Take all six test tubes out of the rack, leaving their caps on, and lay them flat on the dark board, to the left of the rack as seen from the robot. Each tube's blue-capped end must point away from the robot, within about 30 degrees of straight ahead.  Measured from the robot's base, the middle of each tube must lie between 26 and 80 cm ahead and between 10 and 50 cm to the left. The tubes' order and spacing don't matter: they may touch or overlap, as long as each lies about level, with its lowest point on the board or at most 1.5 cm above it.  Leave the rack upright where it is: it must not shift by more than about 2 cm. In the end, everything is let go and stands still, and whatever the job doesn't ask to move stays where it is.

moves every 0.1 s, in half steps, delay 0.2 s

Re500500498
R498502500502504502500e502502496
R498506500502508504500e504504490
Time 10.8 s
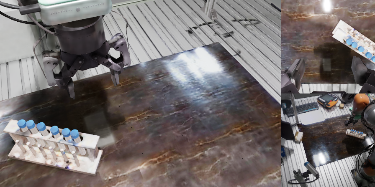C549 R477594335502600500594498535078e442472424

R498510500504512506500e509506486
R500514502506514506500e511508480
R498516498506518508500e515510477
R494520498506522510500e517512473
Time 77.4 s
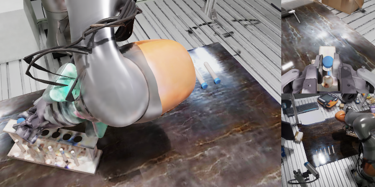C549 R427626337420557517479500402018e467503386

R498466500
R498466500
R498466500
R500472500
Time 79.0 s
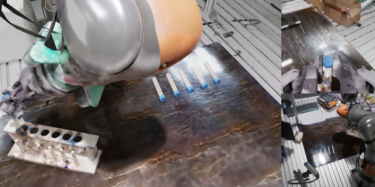C549 R427604338422560515486507401018e461491396

R502490504
hold
hold
hold
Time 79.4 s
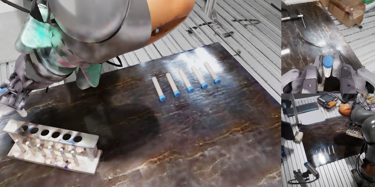C549 R427601339425565512495513401018e457486401

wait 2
R510504502504496498490e502500502
R538518508512488491490e510500504
R575536517521480481490e520500509
R607548527527470475490e531502513
R630556538533462470490e537502518
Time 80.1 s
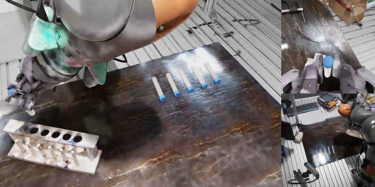C549 R433604341428568513501520402018e458486402

R650560551536456466490e543502522
R657558559536452466490e545504524
R659554567536450466490e545504526
R655548573534452466490e543504526
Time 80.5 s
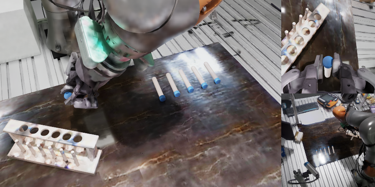C549 R461616349443581513536539415018e464486406

R639538568527456469490e537504526
R617528561521462475490e531502523
R590520550515472481490e525502519
R553512530509484488490e515502513
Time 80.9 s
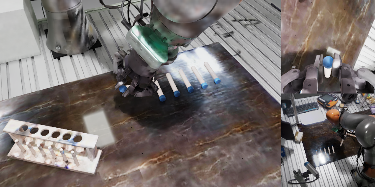C549 R491625364459590516570542443018e472486410

R518504511504494496490e508500504
hold
hold
hold
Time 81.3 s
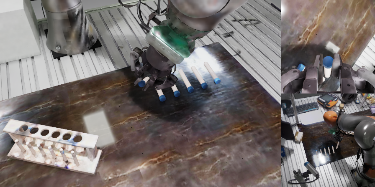C549 R501627370464592518579540453018e474486412

hold
R504510502508488492490
R510520504517476483490
R510526504521476481490
R506528504521476481490
R508528504521476479490
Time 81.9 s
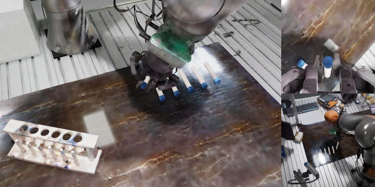C549 R502630371470593522588536469018e472487409

R508526504521476481490
R506528504521476481490
R508528504521476481490
R506528502521476481490
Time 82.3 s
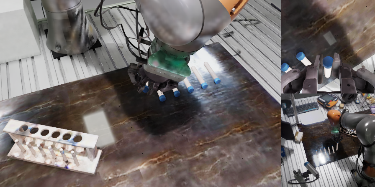C549 R504635372478592531596526492018e468490401

R506526502521476479490
R504526504523476481490
R502526502523476481490
R504528502519482485490
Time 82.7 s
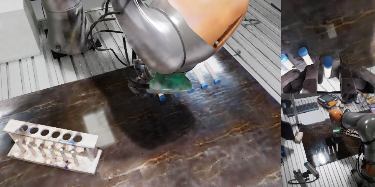C549 R505639372484590540599513512018e465495394

R502526502513488489490
R502518504508492492490
R502516502
R502516500
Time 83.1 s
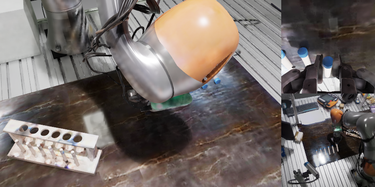C549 R506644372487587548597500526018e463502386

R502516502
R502510500
R500508500
R500508500
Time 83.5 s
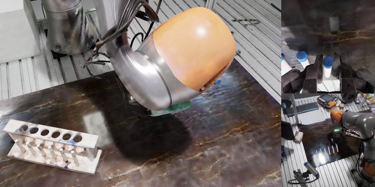C549 R506646373487586549597500526018e463504384

R500506500
R500506500
R500502500500500500520
R500500500500500500520
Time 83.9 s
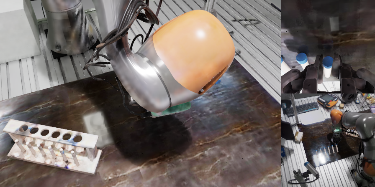C549 R506647373487586549597500526018e464504384

R500486500500500500520
R500474498498500500511
R500468498
R502474500
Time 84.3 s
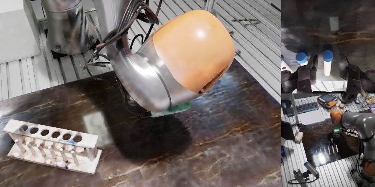C549 R506646373487586549597500526038e463503384

R502486500
R500494502
hold
hold
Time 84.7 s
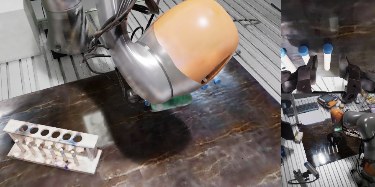C549 R506643372487587548597500526038e463501386

R506472490e498496504
R515412469e495482514
R522362451e491470526
R520376455e493472524
R513438477e497486514
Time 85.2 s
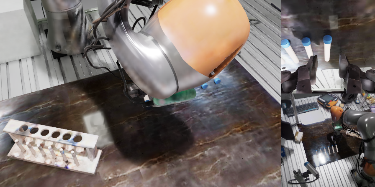C549 R507632370486586550597500526038e462500387

R504484494
hold
hold
hold
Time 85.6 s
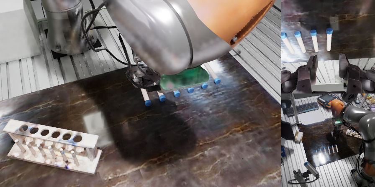C549 R509620366488587548597500526038e461496390

hold
hold
hold
hold
